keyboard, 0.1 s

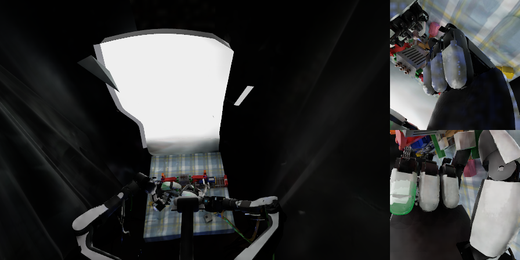R -49 1149 486, -2 94 33, 100 3 -1, 14, tips 53 98 63, 60 59 68, 27 85 -6, 44 78 -15, 57 75 -29. L -130 1057 435, 86 23 45, -23 97 -5, 90, tips 32 -132 74, 37 -16 84, 19 -77 4, 34 -75 -9, 48 -74 -22. Camera 1183, -2 77 64, 100 3 0

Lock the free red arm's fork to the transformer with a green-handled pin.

R> x14 L> r4 w5 i3 e2 j2 x2
